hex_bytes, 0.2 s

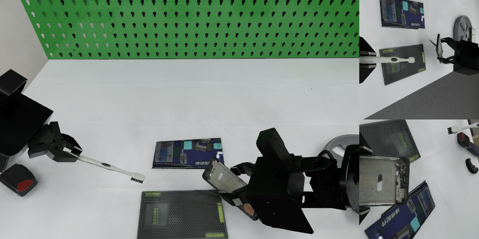R 122 488 268, -71 63 32, 48 10 87, 72. L -222 380 276, 78 61 -13, -16 0 -99, 10. Camera 580, 0 71 71, 100 -1 0

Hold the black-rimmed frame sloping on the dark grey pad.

87F71A8A28BD847727B77800806804800800800F90
